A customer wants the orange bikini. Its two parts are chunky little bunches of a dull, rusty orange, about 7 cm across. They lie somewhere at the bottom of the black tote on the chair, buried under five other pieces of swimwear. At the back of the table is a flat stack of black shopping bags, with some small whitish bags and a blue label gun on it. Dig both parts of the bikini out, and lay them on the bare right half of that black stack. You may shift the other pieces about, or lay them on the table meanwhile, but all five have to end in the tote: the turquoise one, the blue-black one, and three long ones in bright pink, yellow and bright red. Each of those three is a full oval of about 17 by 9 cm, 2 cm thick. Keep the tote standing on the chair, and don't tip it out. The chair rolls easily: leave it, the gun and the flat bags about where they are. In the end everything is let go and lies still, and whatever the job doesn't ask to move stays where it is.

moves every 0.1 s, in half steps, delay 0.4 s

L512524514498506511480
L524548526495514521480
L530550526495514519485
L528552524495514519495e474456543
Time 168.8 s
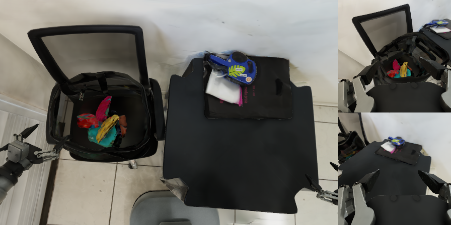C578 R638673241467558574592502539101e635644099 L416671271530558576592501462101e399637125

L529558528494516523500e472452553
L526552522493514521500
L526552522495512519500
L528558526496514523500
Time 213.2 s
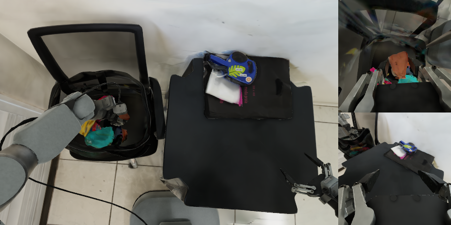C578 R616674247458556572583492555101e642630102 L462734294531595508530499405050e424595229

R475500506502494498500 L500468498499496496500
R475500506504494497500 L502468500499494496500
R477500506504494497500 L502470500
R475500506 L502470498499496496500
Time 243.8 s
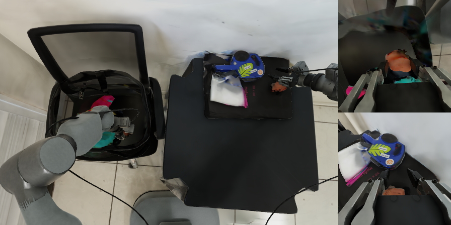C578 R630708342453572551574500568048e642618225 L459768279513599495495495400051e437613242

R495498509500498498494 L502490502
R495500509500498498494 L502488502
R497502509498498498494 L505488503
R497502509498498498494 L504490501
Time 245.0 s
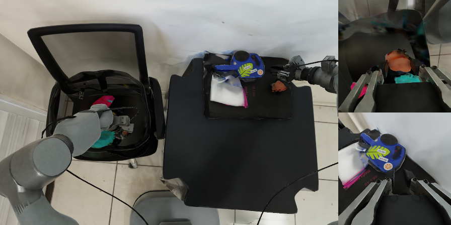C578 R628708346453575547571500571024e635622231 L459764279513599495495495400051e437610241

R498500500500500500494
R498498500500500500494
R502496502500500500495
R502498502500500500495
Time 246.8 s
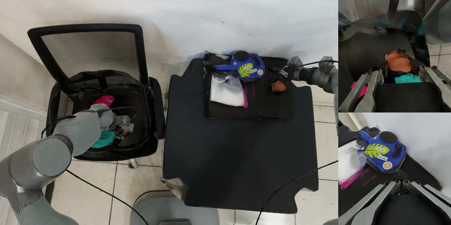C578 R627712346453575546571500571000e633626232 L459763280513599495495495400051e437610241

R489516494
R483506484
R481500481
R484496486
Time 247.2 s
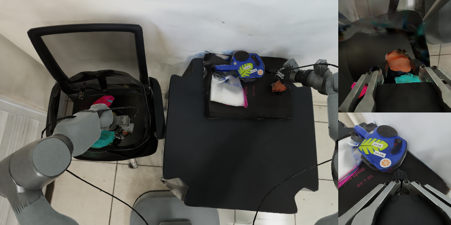C578 R627718347454575547571500570000e632629233 L459763280513599495495495400051e437610241

R480496489
R482496489
R484496486
R484496486
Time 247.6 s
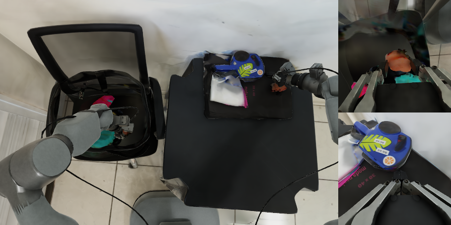C578 R624719344454575548572500570000e636625230 L459763280513599495495495400051e437610241

R486496488e505476495
R486496490e504478497
R489498492
R487496492
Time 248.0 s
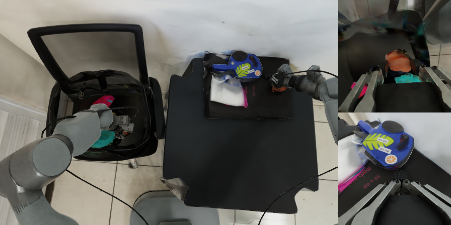C578 R621719342454575548571500570000e638622228 L459763280513599495495495400051e437610241

R491496493
R491496493
R493496495
R493496495
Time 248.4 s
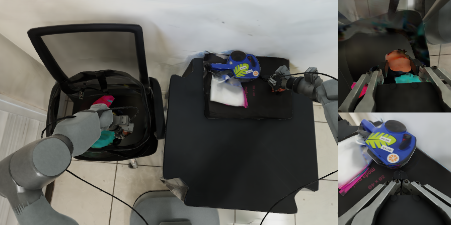C578 R619719340453575548571500570000e639619228 L459763280513599495495495400051e437610241

R493496495
R493496495
R491496495
R491496495
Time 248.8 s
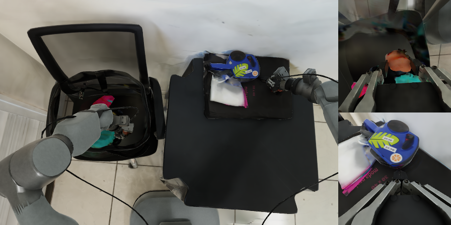C578 R617719339453575547571500570000e640617227 L459763279513599495495495400051e437610241

R491496495
R493496495
R493496495
R496498499
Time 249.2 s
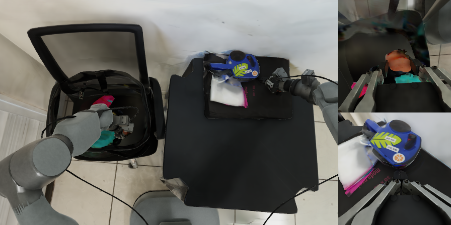C578 R616719338453575547571500570000e641616226 L459763279513599495495495400051e437610241

hold
hold
hold
hold
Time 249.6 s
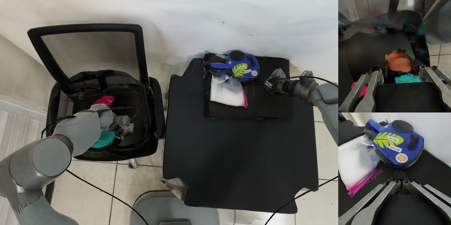C578 R614719337453575547571500570000e641615225 L459763279513599495495495400051e437610241

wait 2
R511496506
R522496513500502500500
R520498513
R518500511
R521498515
R518498513
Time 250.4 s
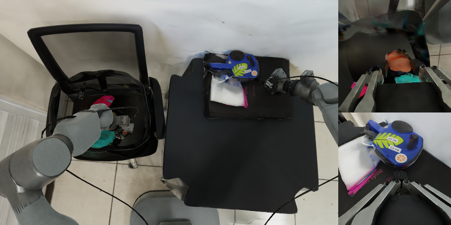C578 R616718338453575548572500570000e641616226 L459763279513599495495495400051e437610241

R515500520
R510500525
R507500521
R507500521
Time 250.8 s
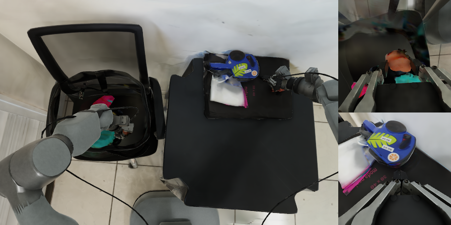C578 R620718340454575548572500570000e639619228 L459763280513599495495495400051e437610241

R504502526
R501502522
R496502515
R486502512
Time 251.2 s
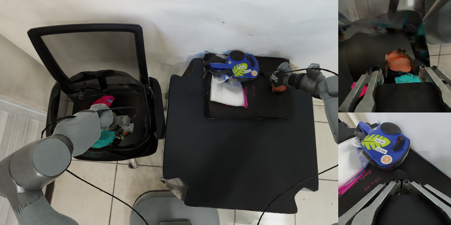C578 R621718344454575548572500570000e635622231 L459763280513599495495495400051e437610241

R471502507
R469500499
R476500492
R487498492
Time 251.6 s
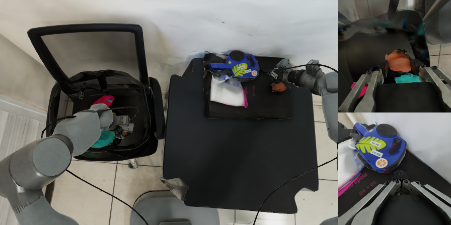C578 R620718348454575548572500570000e632625233 L459763280513599495495495400051e437610241

R497498494
R501486494
R501476492
R503470493
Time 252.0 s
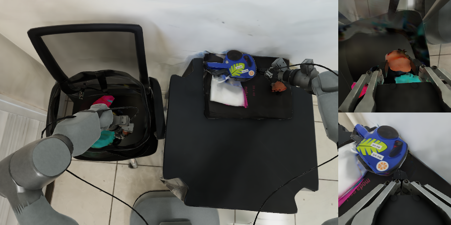C578 R615718348454574548572500569000e633622233 L459763280513599495495495400051e437610241

R501472492
R501478492
R491484491
R480488489
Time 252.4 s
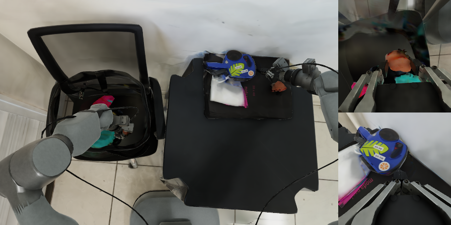C578 R616714347454574548572500569000e635619231 L459763280513599495495495400051e437610241

R473488486
R473488484
R480492489
R478498489498498500500e496486501
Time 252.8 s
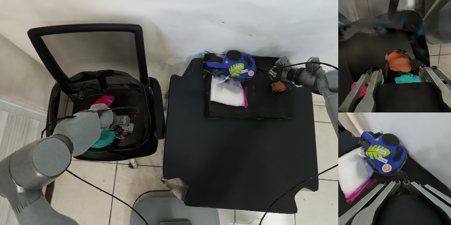C578 R614710346454575548572500569000e637615229 L459763280513599495495495400051e437610241

R476502490
R470502489500496500500
R468500489
R474502492
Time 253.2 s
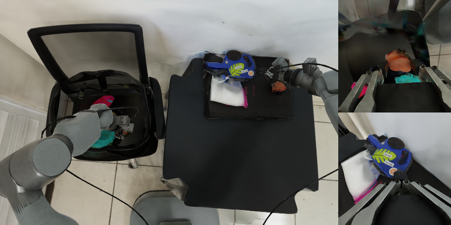C578 R610708344454575548572500569000e638611228 L459763280513599495495495400051e437610241

R476502490
R474502488
R472502488498498500500
R470502489
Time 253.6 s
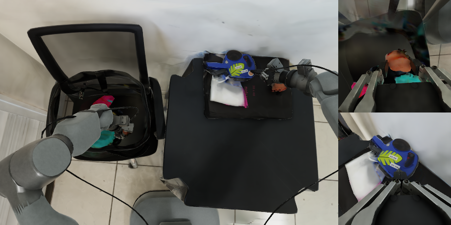C578 R604708342453574547571500571000e638609228 L459763280513599495495495400051e437610241

R474500492500498498500
R470500491
R470502491500496500500
R468504489
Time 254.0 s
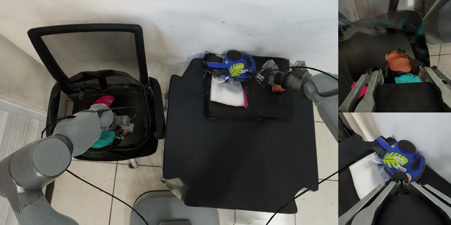C578 R599709341453575547571501571000e638607227 L459763280513599495495495400051e437610241

R468502491
R470500491
R470500491
R468500493
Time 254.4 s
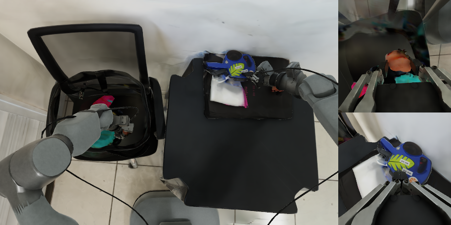C578 R594709339452575546570501572000e638606227 L459763280513599495495495400051e437610241

R466502491500496500500
R464500492
R473500494
R470502493
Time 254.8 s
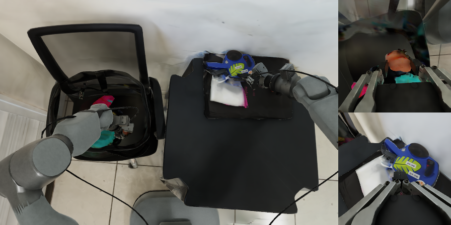C578 R589710337452575546570500572000e638605227 L459763280513599495495495400051e437610241

R468502493
R464502492
R466502491500496502500
R472502492
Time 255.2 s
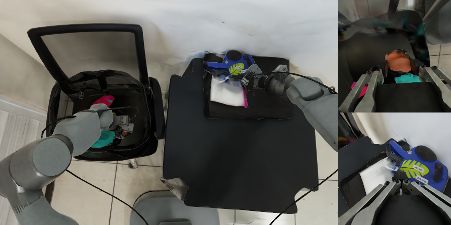C578 R584710336452575546569500573000e637604228 L459763280513599495495495400051e437610241

R473504494
R470508493
R470508491
R476508490
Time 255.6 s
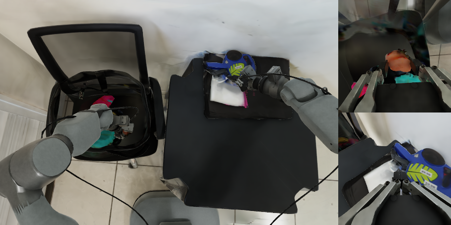C578 R578710335451575545568500574000e636604228 L459763280513599495495495400051e437610241

R476506492
R479506493498498500500
R483504495
R485504496
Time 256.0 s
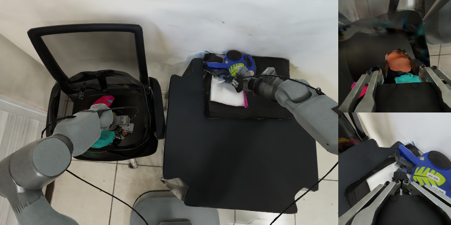C578 R574711334451575545568500574000e635604229 L459763280513599495495495400051e437610241

R485504496
R483504493
R485504494500498500500
R487504496
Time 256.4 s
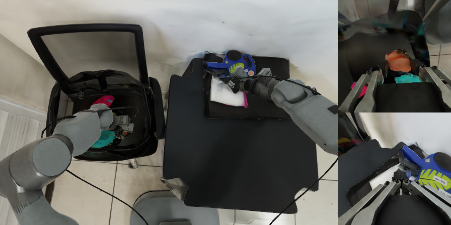C578 R571712334451575544567500574000e634604230 L459763280513599495495495400051e437610241

R487504496
R487506494
R485504494
R485504494
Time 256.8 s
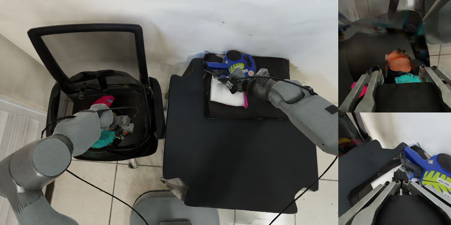C578 R568712333450575544567500574000e634604230 L459763280513599495495495400051e437610241

R487504496
R487504496
R487504496
R485504494500498500500
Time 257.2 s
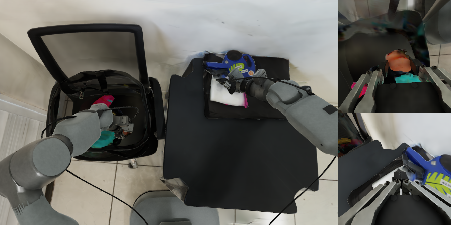C578 R567713333450575544567500574000e633604231 L459763280513599495495495400051e437610241

R489504494
R493502497
R496502499
R498502498
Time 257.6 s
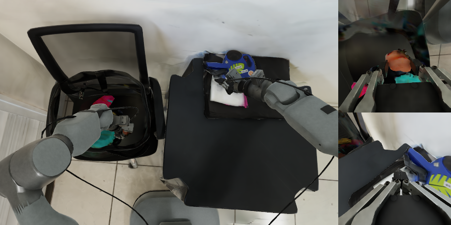C578 R565713333450575544567500575000e633604231 L459763280513599495495495400051e437610241

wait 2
R505494505499488494540
R510488515500478488540
R518482525504482487540
R521482529504482487540
R521486527502476486540
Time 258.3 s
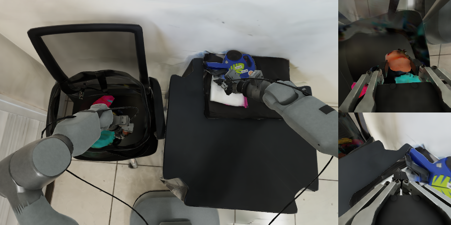C578 R563713331449576541563500578009e631604232 L459763280513599495495495400051e437610241

R519488527502482488532
R521496529502482486517
R518500525501476484506
R515496528504482487500
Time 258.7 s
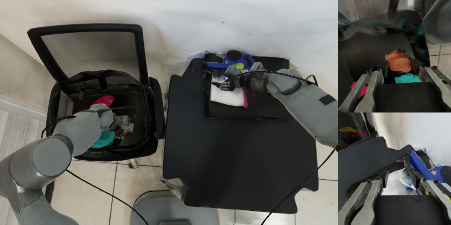C578 R566710335450580533548494587069e625603236 L459763280513599495495495400051e437610241

R519500529502484489500
R518506525502480488500
R517504532504482485500
R515504528502484488500
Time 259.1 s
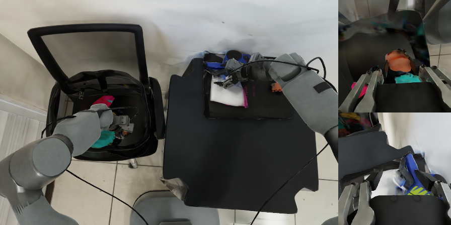C578 R568709340453584527534489593086e617605241 L459763280513599495495495400051e437610241

R510508525502486489500
R512510524503490491500
R511508520501490492500
R510504515501494496500
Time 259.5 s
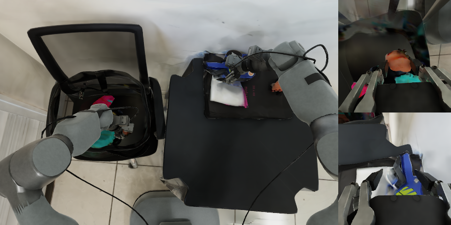C578 R570710344457588521519486597086e608612245 L459763280513599495495495400051e437610241

R506506511
R501508506
R494512503
R492510503
